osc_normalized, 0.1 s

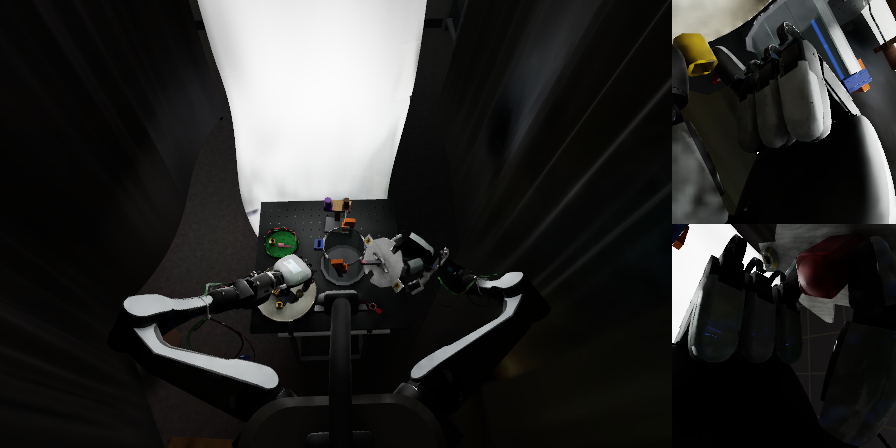R 351 -138 212, -36 77 54, -91 -42 -1, 26, tips 40 97 69, 43 48 76, 23 76 1, 39 72 -12, 53 71 -25. L 327 114 64, -39 -46 -80, 73 -69 3, 18, tips 34 -95 75, 36 -54 81, 15 -76 10, 30 -76 -4, 44 -76 -15. Camera -127 35 1157, 54 -3 -84, -4 -100 1

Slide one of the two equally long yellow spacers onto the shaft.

[0.000, 0.000, 0.000, 0.000, 0.000, 0.000, 1.00, 0.000, 0.000, 0.000, 0.000, 0.000, 0.000, 0.000, 0.000, 0.000, 0.000, 0.000, 0.000, 0.000, 0.000, 0.000, -0.011, -0.084, 0.143, -0.112, -0.085, -0.055, 1.00, 0.000, 0.000, 0.000, 0.000, 0.000, 0.000, 0.000, 0.000, 0.000, 0.000, 0.000, 0.000, 0.000, 0.000, 0.000]
